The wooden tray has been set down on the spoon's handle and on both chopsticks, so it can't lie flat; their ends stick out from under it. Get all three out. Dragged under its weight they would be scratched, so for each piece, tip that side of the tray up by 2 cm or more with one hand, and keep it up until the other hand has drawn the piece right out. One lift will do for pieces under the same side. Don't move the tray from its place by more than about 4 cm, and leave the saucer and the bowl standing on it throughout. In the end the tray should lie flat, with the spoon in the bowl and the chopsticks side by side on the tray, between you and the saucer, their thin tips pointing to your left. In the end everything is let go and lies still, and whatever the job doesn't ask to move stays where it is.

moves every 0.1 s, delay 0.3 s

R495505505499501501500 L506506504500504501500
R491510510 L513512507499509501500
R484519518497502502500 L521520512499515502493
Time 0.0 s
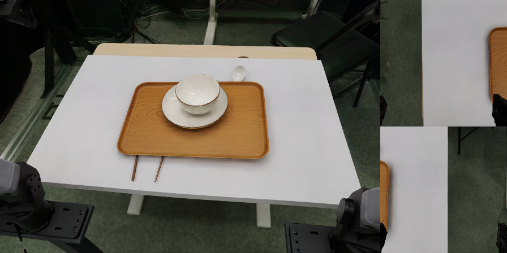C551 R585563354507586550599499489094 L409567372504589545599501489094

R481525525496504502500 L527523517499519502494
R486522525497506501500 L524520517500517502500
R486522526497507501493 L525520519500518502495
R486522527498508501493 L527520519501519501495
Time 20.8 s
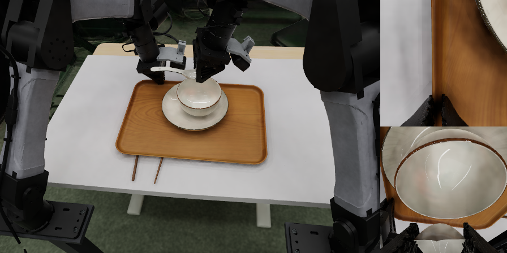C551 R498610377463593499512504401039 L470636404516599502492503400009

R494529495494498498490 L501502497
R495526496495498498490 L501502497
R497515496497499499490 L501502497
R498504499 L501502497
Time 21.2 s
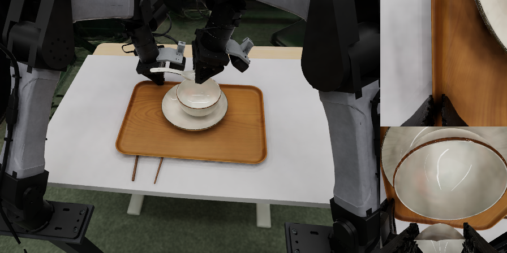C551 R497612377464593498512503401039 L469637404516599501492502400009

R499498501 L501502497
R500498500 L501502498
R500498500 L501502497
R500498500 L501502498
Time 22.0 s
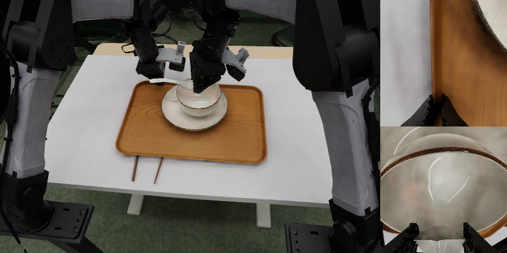C551 R496618376465594494513499401039 L469637404517599501491502400009

L500501498
hold
R500498500
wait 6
R501504500
R503509500
R503515499
R503519499
R503517501
R501512503
R501511504
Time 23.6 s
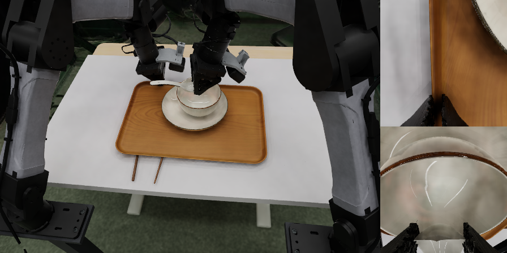C551 R497620376466594493513497401039 L469637404517599501491502400009

R501512503
R502513502
R502514502
R502512502
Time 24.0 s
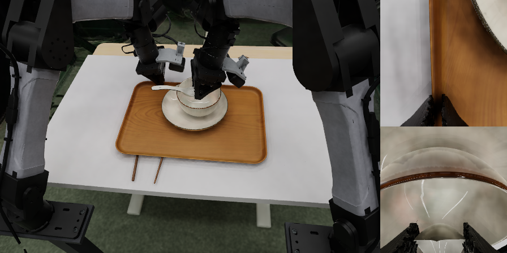C551 R497623376466594493513498401039 L469637404517599501491502400009

R501509502
R501507502
R502507501
R502507500
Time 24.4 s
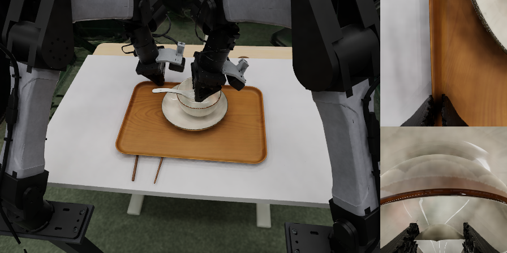C551 R497625376466594494513498401039 L469637404517599501491502400009

R502507500
R502505501
R501503501
hold
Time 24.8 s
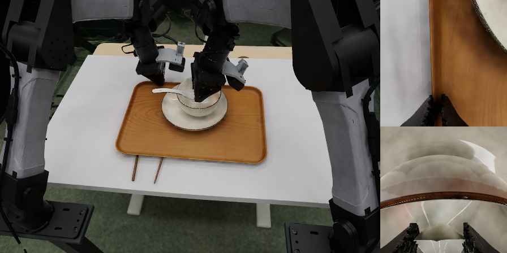C551 R497626376465594494513498401039 L469637404517599501491502400009

hold
hold
hold
R501500500500500500514 L500500500500500501524
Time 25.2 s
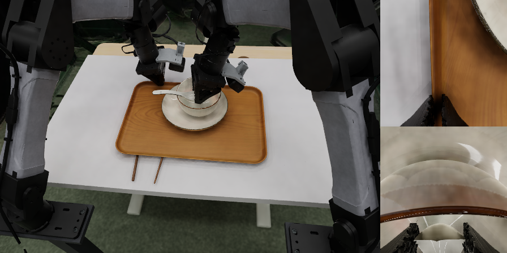C551 R497627376465594494513499401039 L469637404517599501491502400009

R501500500500500500510 L500500500500500500524
R500500500500500500509 L500500500500500500518
hold
hold
hold
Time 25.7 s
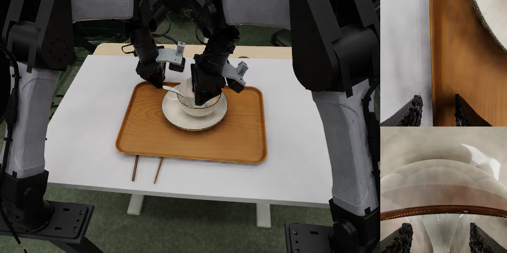C551 R497627376465594494513499401050 L469637404517599501491503400032

hold
R501489500 L499491501500496500500
R502478500 L497482501500493500500
R507463496501498500500 L493468498500486500500
R512450491502496501500 L490454495501482499500
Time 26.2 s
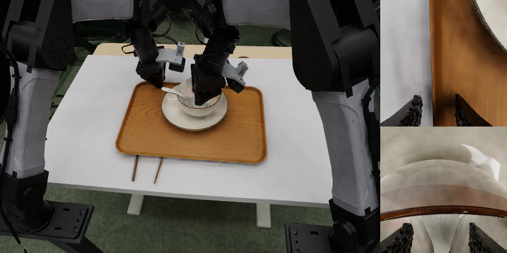C551 R497627376465594494513499401049 L469637404517599501491503400032

R522456478504492501500 L486450490501480499500
R529463468506489502500 L481455484501481499500
R532474461507486502500 L476469479499481500500
R530486461508485502500 L472482475497481501500
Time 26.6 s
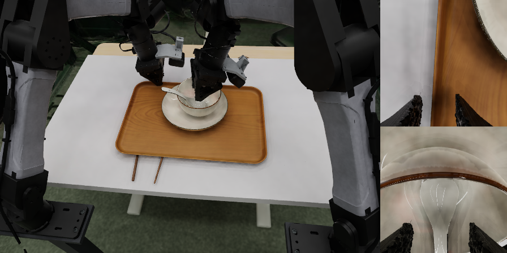C551 R497621375465593494515499401049 L469632403518598503501503400032

R527493465509484502500 L471486475498481501500
R524495468511484503500 L472486477500482501500
R522496471513483504500 L476484479502482500500
R521497471513483505500 L480484481504482500500
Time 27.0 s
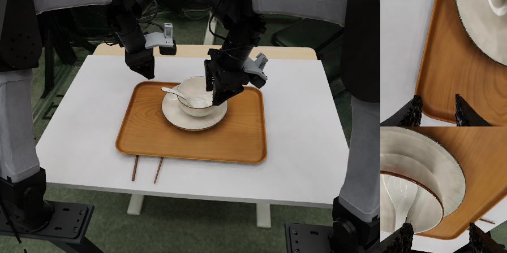C551 R508615362465593493527503404049 L464623396519598506518502402032

R521499472513483505500 L482486481504482499500
R520501472513483505500 L487488481504482499500
R520502471513483505500 L491490481504482499500
R520503470513483504500 L495492480504482499500
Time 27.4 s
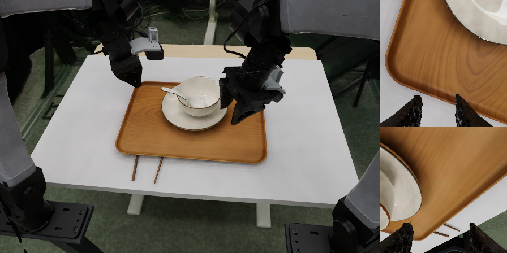C551 R516616349464593494542510410049 L457620385517598506533500406032

R512499483511487504500 L497493489504486500500
R505496495516473503500 L504495484504485500500
R500495504521459502500 L507496479504482499500
R500496504526447502500 L510499468504478499500
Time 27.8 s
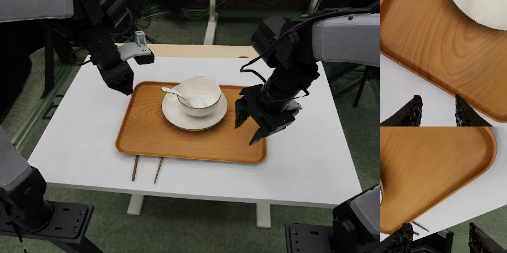C551 R523619337462592496554519418049 L452618377517598509548500412032

R500497504528441502500 L513498467505476499500
R500497504522455501500 L510497482505480499500
R500497504522455501500 L511499484505479499500
R500497504523453501500 L513501481505478499500
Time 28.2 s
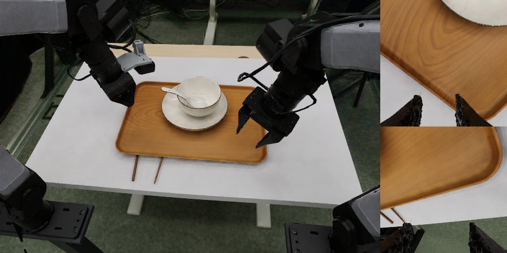C551 R524619335461592497579532448049 L455619366515598511560500420032

R500497504521459501500 L512501481505481499500
R500497504522456501500 L515500478505480498500
R500497504523453501500 L515500479505477498500
R500497504521459501500 L513500482505480499500
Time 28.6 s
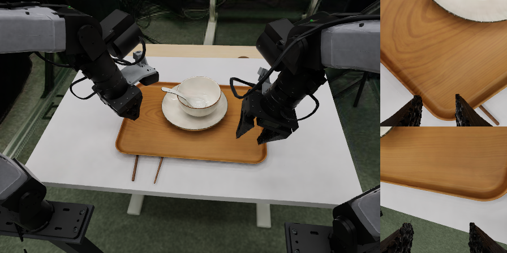C551 R524619335461592497592539494049 L459620356513598514572500431032

R500497504522456501500 L515501479505479498500
R500497504524452501500 L515501478506477498500
R500497504521458501500 L513501481506480498500
R500497504523454501500 L513504481506478498500
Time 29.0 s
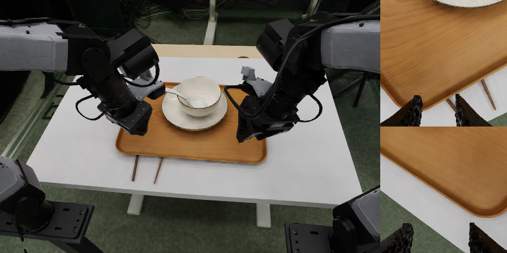C551 R525619335461592497585537538049 L464622346511598516582500442032

R500497504525449501500 L514509481506475498500
R500497504521459501500 L511508486505479498500
R499506501518468502500 L510516491505480499500
R499514499515477502500 L507521498505480499500
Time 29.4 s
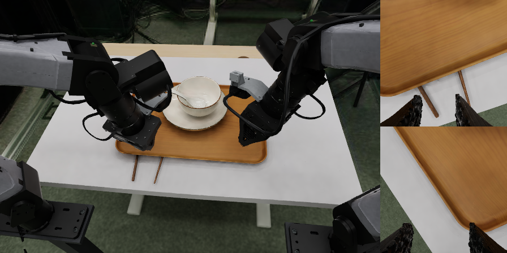C551 R525619336461592497559527576049 L468624337508598519590501456032

R498517498513481502500 L507524499505482500500
R496510503512486503500 L507519499505486500500
R494506507513488504495 L506510504505490499500
R494505506512489504495 L504504506505493499500
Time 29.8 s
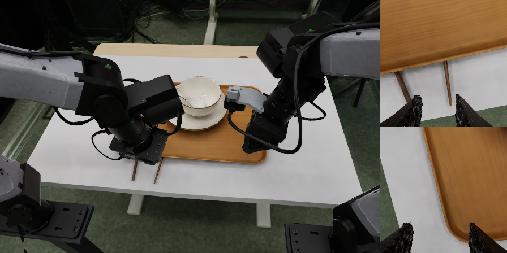C551 R526623334462592496533517593049 L471629331506598521596500472032

R494505504511490504500 L502502507505496500500
R494503504510491504500 L501502506504498501500
R493502504509492504500 L500502506504499502500
R493502504508493504500 L499502505504499502500
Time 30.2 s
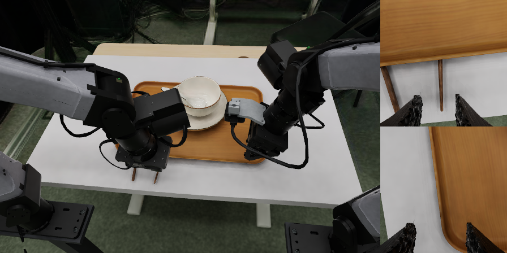C551 R526628333461592498522511597044 L473632330505597522598499480032

R493502503508493504500 L499502504504499502500
R493501502507493503500 L500501503
R493498503506495503500 L500500502
R494495504506496503500
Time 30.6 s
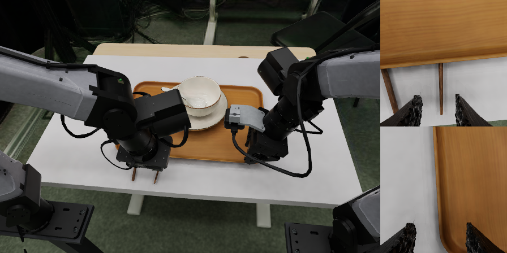C551 R526631333460592500516507598044 L473632330505597524598500482032

R495495504505497503500
R495495503504498503500
R495495503504498503500
R496495503503498503500
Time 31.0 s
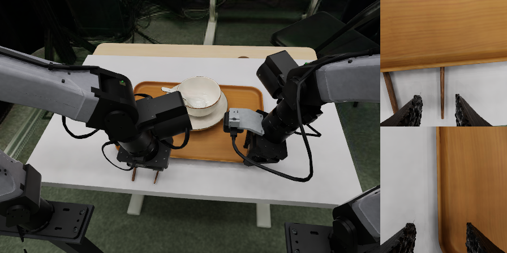C551 R525632333459591501513504599044 L473632331504597526598501482032

R496495502503499502500
R497497501
R498498500
hold
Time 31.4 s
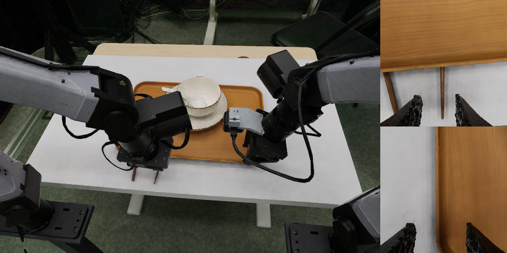C551 R525632333458591503512502599044 L473632331504596526598501482032

hold
hold
R500503500
R500506499499500500500
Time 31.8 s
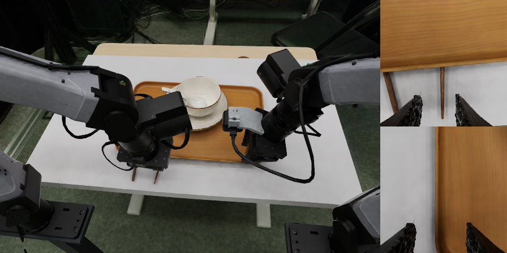C551 R524631334457590504511501599044 L473632331504596526598501482032

R500507499
R500508499
R500510500
R500510500
R500511500
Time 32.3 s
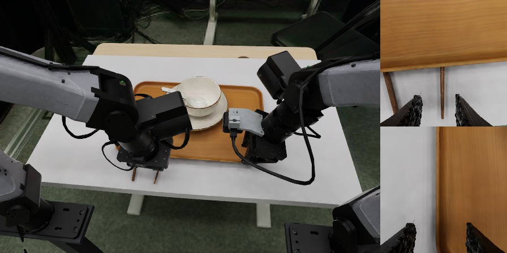C551 R524632333457590504511501599044 L473632331504596526598501482032

R500513500
R500512499
R500513499
R500512500
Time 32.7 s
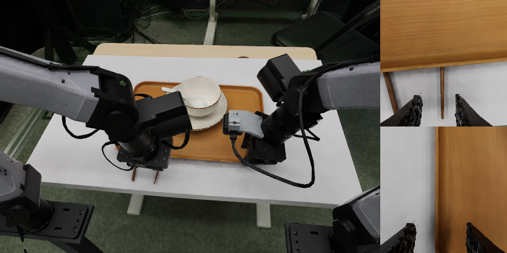C551 R524634333457590505511500599044 L473632331504596526598501482032

R500512500
R500512500
R500513500
R500512499
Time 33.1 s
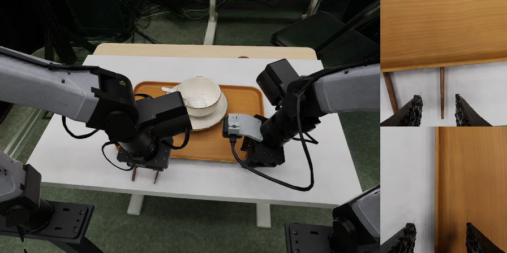C551 R524636333457590505510500599044 L473632331504596526598501482032

R501512499
R500512499
R501512499
R501513499
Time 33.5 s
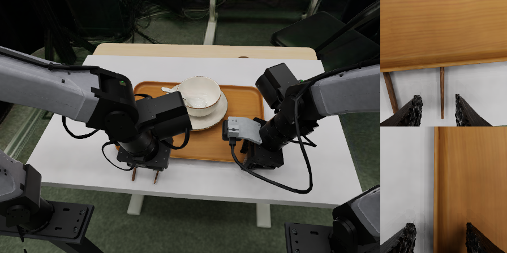C551 R524638333457590505510500599044 L473632331504596526598501482032

R501515499
R500500500500500500500
R500500500
R501500499
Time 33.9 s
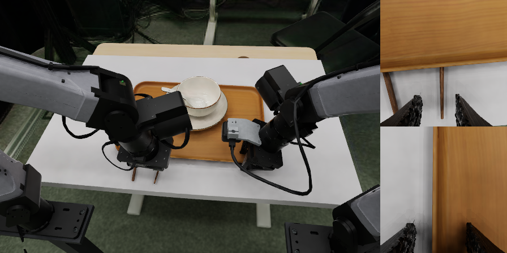C551 R524639334456590505510499599044 L473632331504596526598501482032

hold
R501500497498500499482
R501499495497500498482
R501500494497500498465
R501499496497500498473
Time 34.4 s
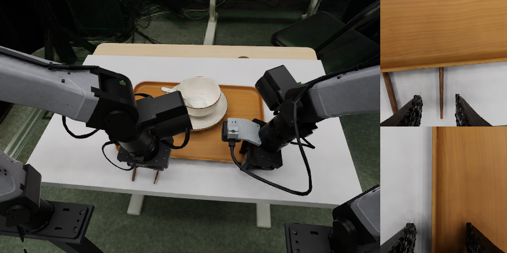C551 R524639334456590505510499599040 L473632331504596526598501482032

R502499497497500498491
R502500497497500498492
R502500497497500498492
R502497497495500498492
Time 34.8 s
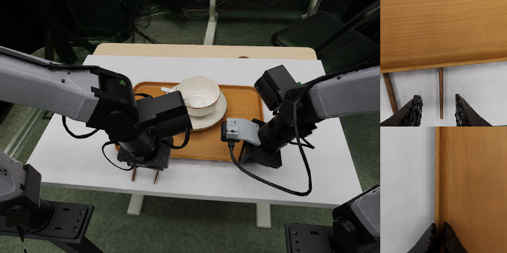C551 R523639334456589505510499600009 L473632331504596526598501482032

R502494497494500498492
R502491497492500497492 L501504502
R503489497491500497492 L501507503
R503488498489500497492 L501510504499499500500
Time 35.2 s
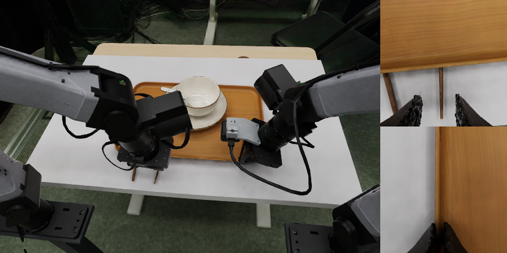C551 R523638334456590505510499600009 L473632331504596526598501482032

R503488497488500498492 L500512504
R502492496490499499492 L499510503
R502493496491500499492 L496510503
R502493497491500500492 L494509502
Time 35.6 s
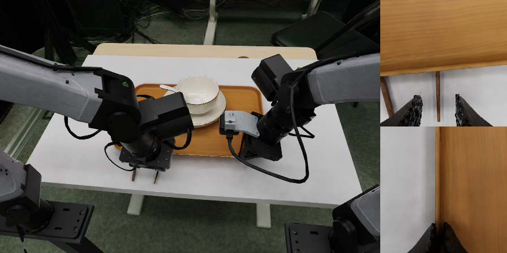C551 R523634334458591500510505599009 L474634331504596526598500482032

R502492497490500500492 L493510502500498502500
R502494496491500500492 L491510502500498503500
R501494496491500500492 L490512502499498503496
R501494496491500500492 L490512501499498503500
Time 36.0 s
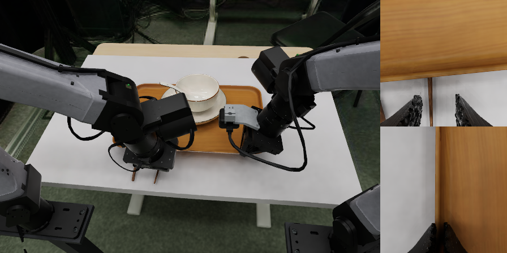C551 R523631334458591495509510599008 L476634332506596526598498482032

R501493496491500500492 L490512501500498503500
R501496496492500500492 L488512501499498503500
R501498495493500500492 L488511501499498503500
R501500495494500500492 L487510501499498503500
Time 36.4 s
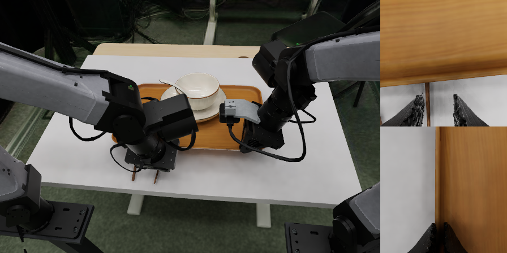C551 R523629335458590491509514599008 L476635332506596526598498482028

R501501495494500500492 L487510501499498503500
R501501495494500500492 L487510501499498504500
R501501495494500500492 L489507500499499503500
R501501495495500500492 L494504500
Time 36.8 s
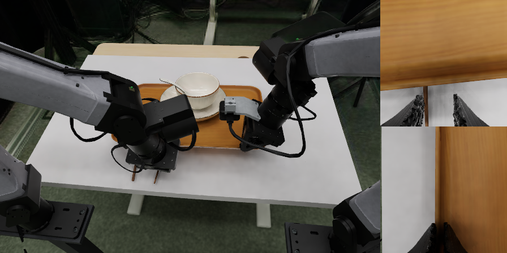C551 R523628335458590490509515598008 L477636332507596526598498482028

R501502494495500500492 L496502500
R501503494496500500492
R501503494496500500492
R501502495
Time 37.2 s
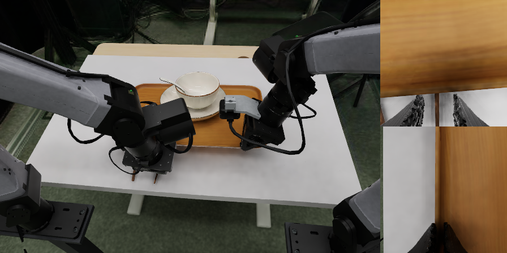C551 R523627335458590489509517598008 L474638332504597525599501483028

R501501495
R501501495
R501500495
R501500495
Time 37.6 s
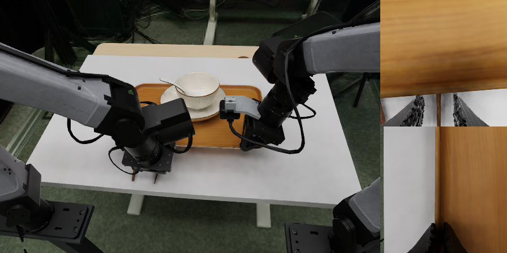C551 R523628335458590487509518598009 L473638332503597525599501484028

R501500495
R501500496
R501500496
R501500495
R501500496
R501500496
R501500496
R501500496
R501500496
R500500496
R500500496 L500502500
R501500496 L500505499
R501500497 L500505499
R501500497 L500507500
R501500496 L501508500
R501500496 L501508500
R501500496 L501509500
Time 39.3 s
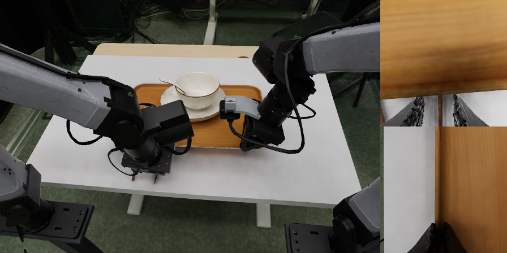C551 R523628335458590487509518598009 L473639332504597525599501483028

R501500497 L501511500
R501500497 L500510500
R501500497 L500500500500500500500
R501500496
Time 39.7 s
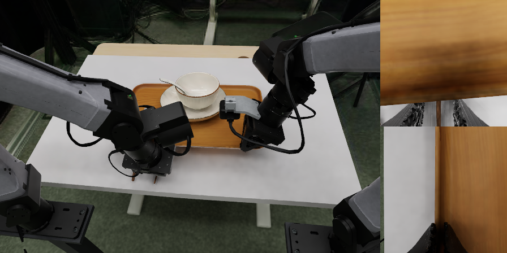C551 R523628335458590487509518598009 L473640332505597525599500483028

R501500497 L500499500
R501500497 L500498499
R501500497
R501500496 L500498500500500500472
R501500497 L501498500500500500472
R501500497 L501498500500500499491
R501500497
R501500496
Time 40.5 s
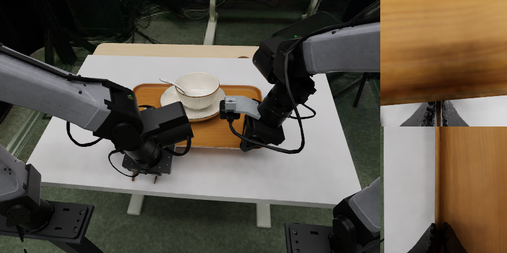C551 R523628335458590487509518598009 L473640332505597525599500483007

R501500496
R501500497
R501500497
R501500497
R501500497
R501500497
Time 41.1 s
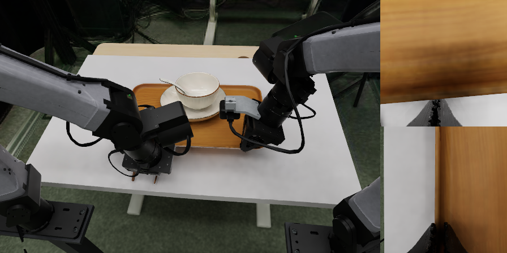C551 R523628335458590487509518598009 L474640332505597525599499483003

R501500497
R501500497
R501500497
R501500497
R501501497
R501500497
R501500497
R501500497
R501500497
R501500497
R501501497
R502501497
R502501497
R501500497
R501500497
R501501497
R502500497
R501501497
R501501497
R501501497
R502500497 L500499498
R502501497 L500497496
R501501497 L498497491500508501498
R501501497 L497497486500515501498
R501500497 L495499485500521502498
R502500498 L496500485500526502498
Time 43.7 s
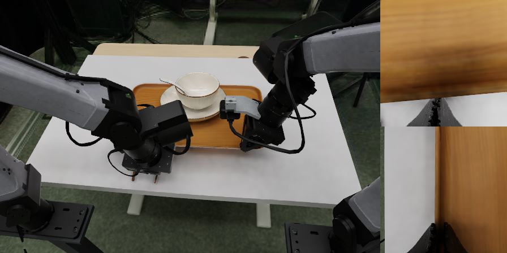C551 R523628335458590487509519598009 L474639332506596526599498483003

R502500498 L499501489499528502498
R502500498 L500501491499529501498
R501500497 L503501492499529500498
R501500497 L503501493499529500498
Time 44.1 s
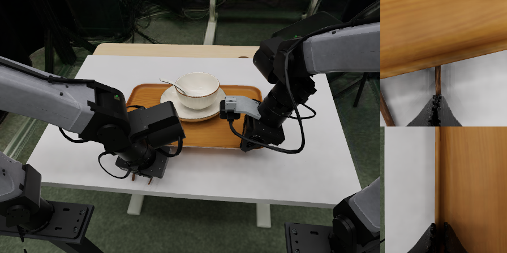C551 R523628335458590487509519598009 L472638329510596525594499467003

R501500498 L504501495499528500498
R502500498 L504502496499528500498
R501500498 L504501495499529499498
R501500498 L504501495499529499498
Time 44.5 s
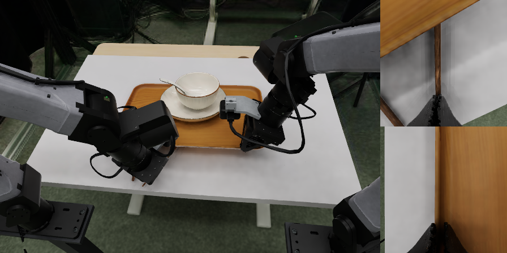C551 R523628335458590487509519598009 L471638327515597521582500442003

R501500498 L504500495499529498498
R502500498 L504500494499529498498
R501500498 L504501494499530498498
R501500498 L505500494499530498498
